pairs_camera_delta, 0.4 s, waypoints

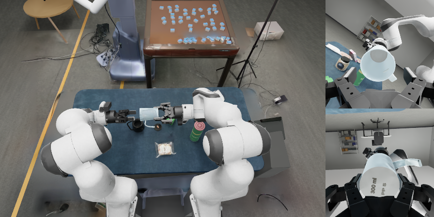R -41 30 1093, -100 6 -3, 7 82 -57, 62. L -164 39 1084, 100 -6 4, 6 36 -93, 85. Camera 1263, 0 -54 -84

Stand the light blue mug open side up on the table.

R: position x=-1 y=+0 z=-2 rotation rx=+0.1 ry=-0.1 rz=+0.0 grip=-40 | L: position x=+38 y=-6 z=+4
